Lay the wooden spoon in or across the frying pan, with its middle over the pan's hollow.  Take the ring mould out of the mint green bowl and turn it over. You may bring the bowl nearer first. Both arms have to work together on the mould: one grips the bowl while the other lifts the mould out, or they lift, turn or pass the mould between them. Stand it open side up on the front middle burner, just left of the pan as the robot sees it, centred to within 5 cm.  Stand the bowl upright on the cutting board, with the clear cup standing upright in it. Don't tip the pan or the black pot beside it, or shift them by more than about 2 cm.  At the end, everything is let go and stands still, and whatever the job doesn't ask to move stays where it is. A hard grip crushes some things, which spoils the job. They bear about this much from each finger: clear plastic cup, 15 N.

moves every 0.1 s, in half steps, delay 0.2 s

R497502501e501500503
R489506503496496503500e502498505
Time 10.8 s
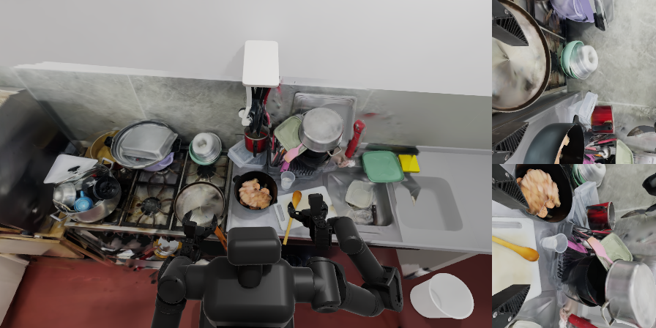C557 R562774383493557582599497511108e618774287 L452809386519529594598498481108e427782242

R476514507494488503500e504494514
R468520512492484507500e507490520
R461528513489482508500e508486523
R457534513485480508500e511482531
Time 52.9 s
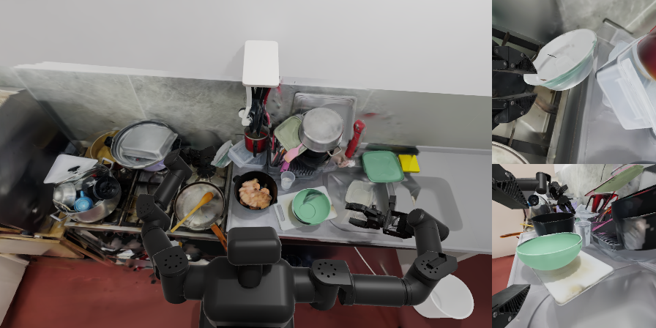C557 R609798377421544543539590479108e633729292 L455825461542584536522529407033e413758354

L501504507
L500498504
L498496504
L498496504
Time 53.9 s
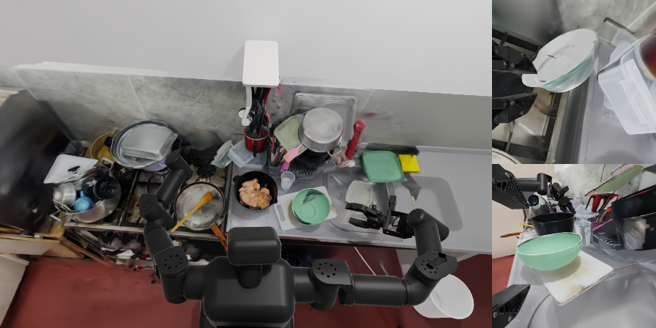C557 R609798377421544543539590479108e633729292 L456827462541583536522530407033e415758355

hold
L506516506
L512530511498498499500
L518536512
L516530513
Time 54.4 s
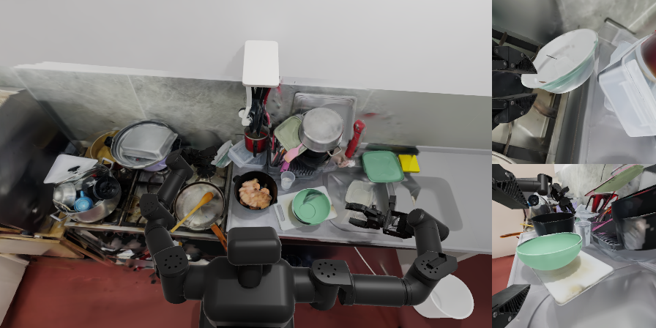C557 R609798377421544543539590479108e633729292 L457828463541583536522530407033e418759356

L510524510500498500496
L508520507
L505510503500500500467
L504502502500502500468
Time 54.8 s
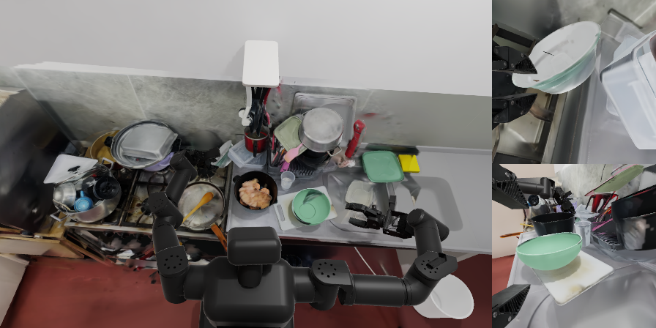C557 R609798377421544543539590479108e633729292 L459834465541584536523529407032e425759358

L501498503500500500479
L498502499500498500493
L496502498500500500493
L496504498500500500493
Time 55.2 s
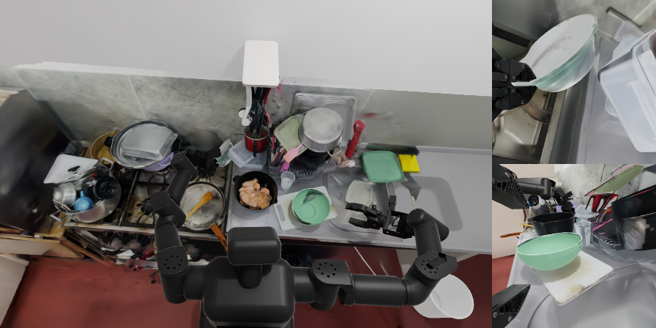C557 R609798377421544543539590479108e633729292 L460835466542583536523529407007e427759359

L502494496497500496493
L507486495
L512480495497500494493
L518474496498500492493
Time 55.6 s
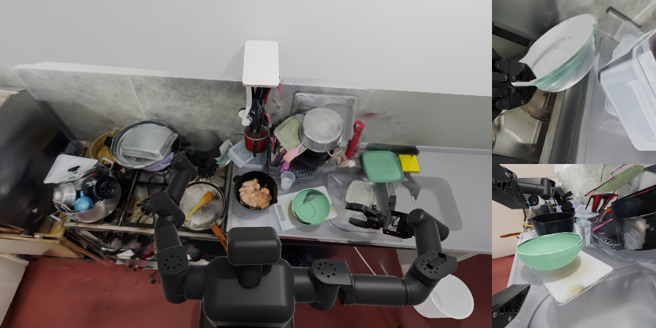C557 R609798377421544543539590479108e633729292 L460834465542583536523528407007e427759359

L517472498499500493493
L520472497499502493493
L507474495501502498493
L493472496504502505493
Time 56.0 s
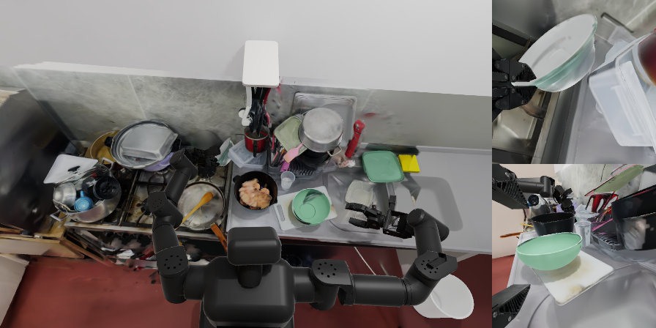C557 R609798377421544543539590479108e633729292 L462830464545582534525525407007e424758358

L479472498506502510493
L474474497508502515493
L470468493511502522493
L469460490513502525493
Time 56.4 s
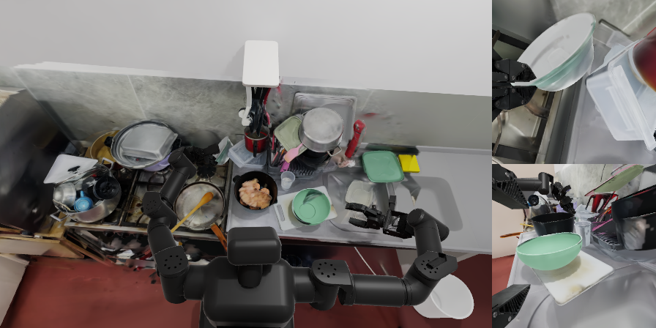C557 R609798377421544543539590479108e633729292 L459825464541584536524528407007e418758356

L470458488513502527493
L471458487513504527493
L475456484514504528493
L473458483513502530493
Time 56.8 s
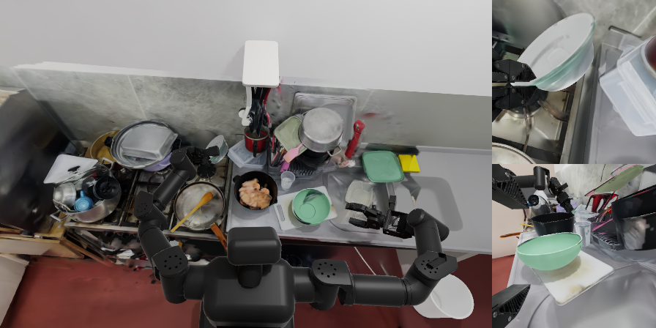C557 R609798377421544543539590479108e633729292 L450819462524587543518540410007e410756353

L480460478512504529493
L481458476512504529493
L486458472513502530493
L490458467513502530493e482492490
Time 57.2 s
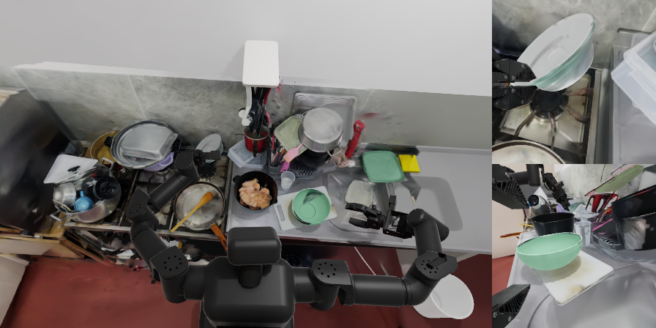C557 R609798377421544543539590479108e633729292 L443811458505586550507550414007e404752350

L496460461512504529493
L497462460513504527493
L497462460512504529493
L497462460512504529493
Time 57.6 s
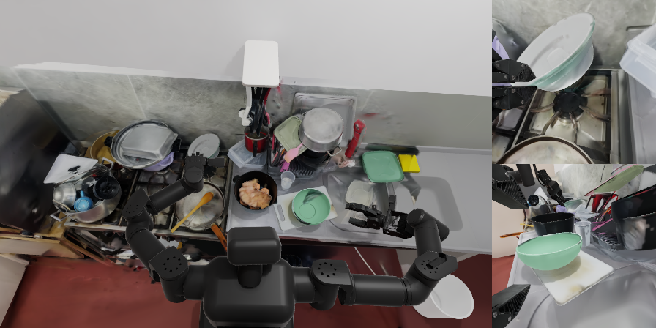C557 R609798377421544543539590479108e633729292 L439803451487580558496558419007e401750349

L502476476507502517493
L505492491
L504496500
L504496502
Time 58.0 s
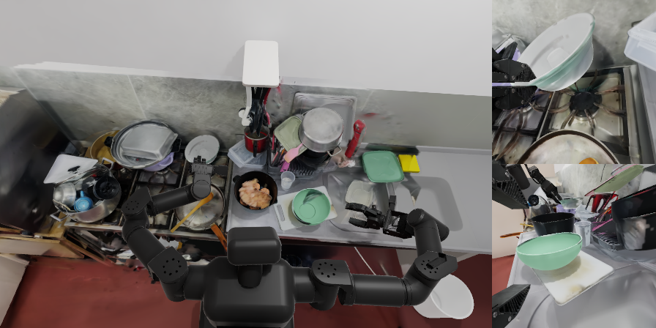C557 R609798377421544543539590479108e633729292 L438798445475574562486561422007e399746349

L504496500
L504496500
L504498502
hold
hold
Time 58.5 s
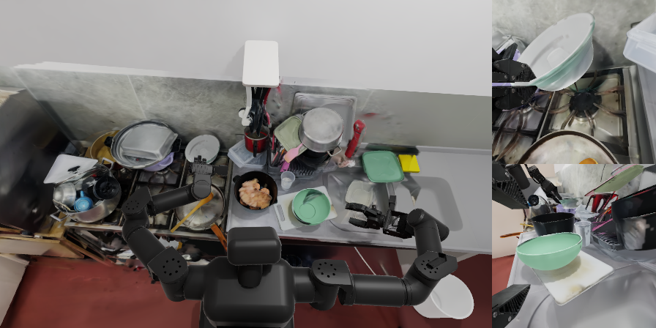C557 R609798377421544543539590479108e633729292 L438797445475574563486561422007e399746349

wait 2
R497500501e500500500
R492500507502498496500e500500500
R482498516504496493500e500498500
R472494526507496492500e501498498
R466490534508496489500e499496497
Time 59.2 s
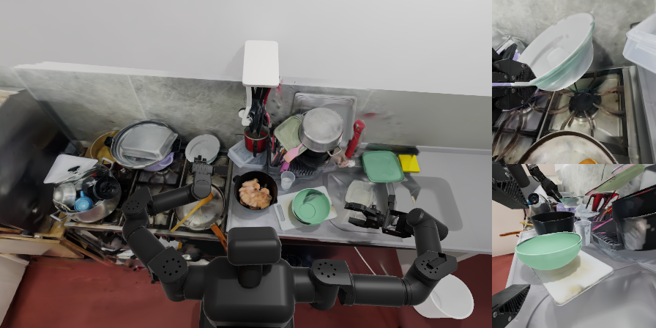C557 R609798378422545543540589480108e633729292 L439797445475574563485561422007e399746349

R460486540509496487500e500494496
R456478544512496486500e500494496
R451476544511498483500e501494494
R447472544511500483500e500494491
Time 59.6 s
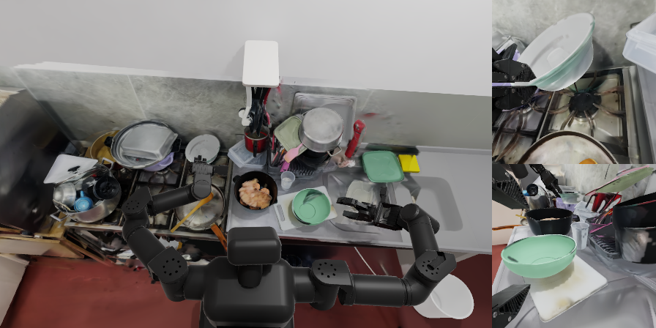C557 R602797384424549543548587485108e633728292 L439797445475574563485561422007e399746349

R445464543510500485500e501494494
R443464538507502483500e500494496
R443460533507504483500e501492494
R444458524505504487500e499492493
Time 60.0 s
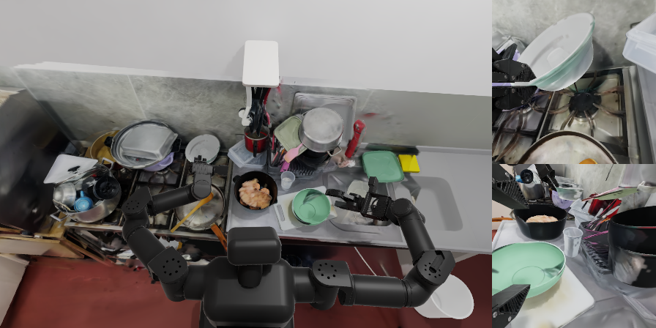C557 R591791395432556548559580491108e634727291 L439797445475574563485561422007e399746349

R447462514501506485500e501494494
R450466505497506485500e499494493
R451466494496506486500e501494494
R457470488496506486500e499494493
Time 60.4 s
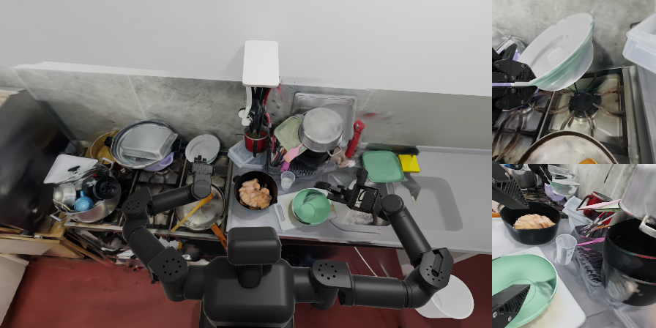C557 R580785400442563551568572489108e634726290 L439797445475574563485561422007e399746349

R461476479493506487500e499494493
R468480476491504488500e500494496
R472486471491504488500e499496497
R477490472491504491500e500496496
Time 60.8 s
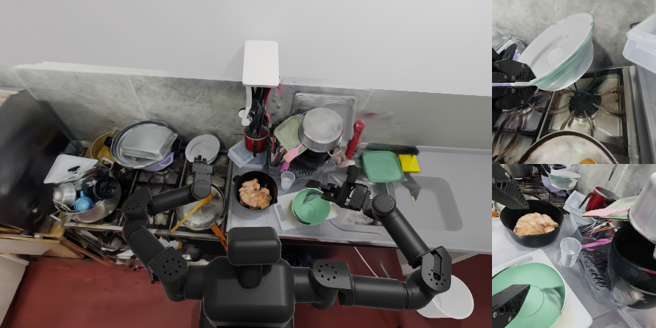C557 R573780397450570551573565482108e634725289 L439797445475574563485561422007e399746349

R480492473493502492500e500496496
R490494481495502493500e499498497
R493498487e499498497
R498498495e499498497
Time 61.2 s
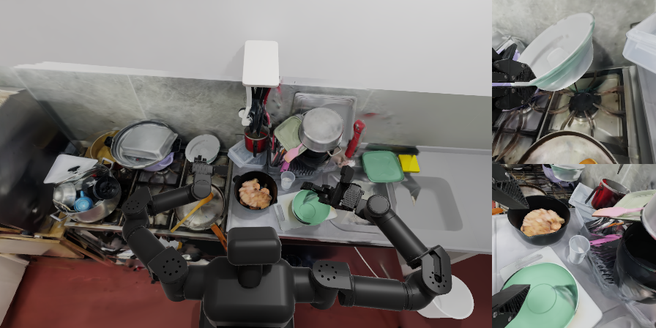C557 R568778391457577547578558476108e634724288 L439797445475574563485561422007e399746349

hold
hold
hold
hold
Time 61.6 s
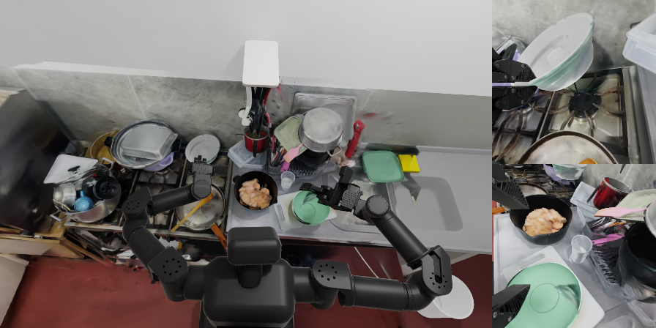C557 R567778390458578546578557475108e633724288 L439797445475574563485561422007e399746349

L514490474502508501493
L526482448502514501493
L532480437501516503493
L531478439501516503493
L532478440501516503493
L530476441502516501493
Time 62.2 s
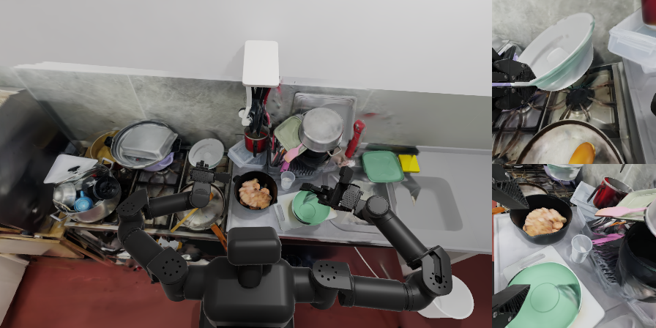C557 R567778390458578546578557475108e633724288 L444794435480573566477562425007e395744346

L536478442502516501493
L539480441501516503493
L542482443501518503493e493504492
L545482450501518503493e497508496
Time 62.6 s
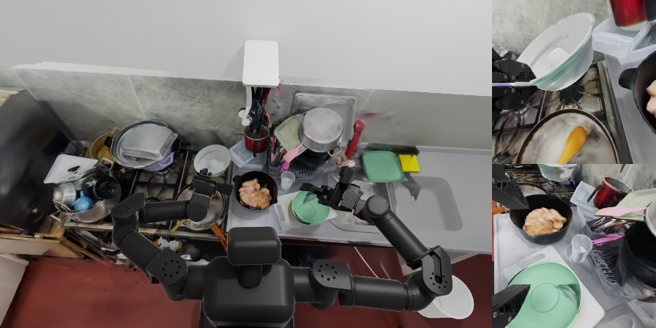C557 R567778390458578546578557475108e633724288 L451790423487572568468562428007e392742343

L553490452499518502493
L559490454499518502493
L561490463501518503493
L565490469501518503493
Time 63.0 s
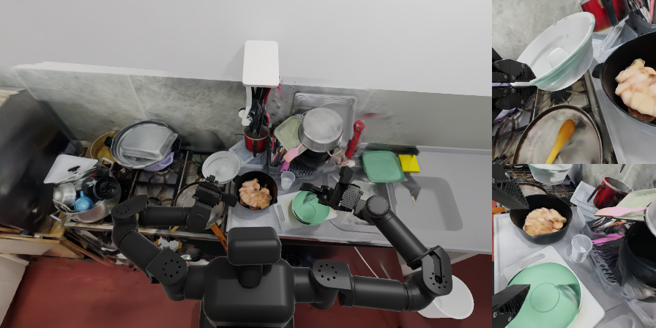C557 R567778390458578546578557475108e633724288 L461787413495572570458561433007e392743343

L565492469501518503493
L569492474501520503493
L571496477501520503493
L570496481501518503493
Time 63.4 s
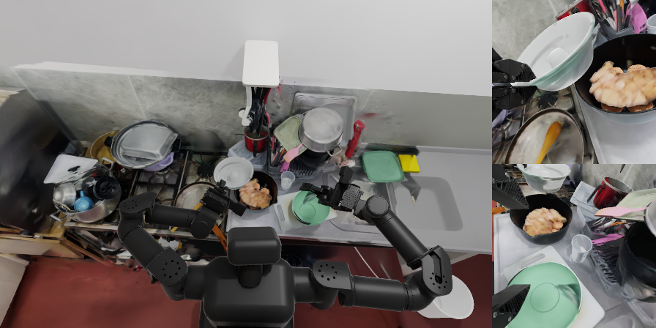C557 R567778390458578546578557475108e633724288 L474785407502571570449561440007e397743348

L569496483501516503493
L569496485503516504493
L569496485503518504493
L568498484501518503493
